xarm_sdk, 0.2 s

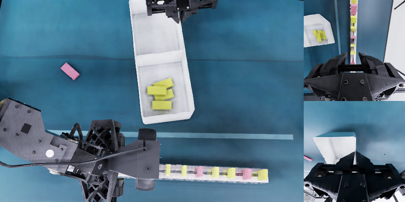R 246 -49 65, 0 -1 -100, 12 -99 1, 2. L -110 71 120, -1 -31 -95, -100 1 1, 42. Camera -167 6 798, 27 1 -96, 1 -100 -1
right.set_servo_cartesian([245.8, -49.3, 65.3, 179.4, 0.0, 6.9])
right.set_gripper_position(27)
left.set_servo_cartesian([-109.9, 70.9, 119.6, 179.5, -18.3, -90.2])
left.set_gripper_position(527)

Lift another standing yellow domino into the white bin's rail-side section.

right.set_servo_cartesian([244.6, -49.6, 62.5, 179.0, 0.3, 6.6])
right.set_gripper_position(0)
left.set_servo_cartesian([-111.1, 72.4, 93.1, 180.2, -16.9, -90.4])
left.set_gripper_position(541)
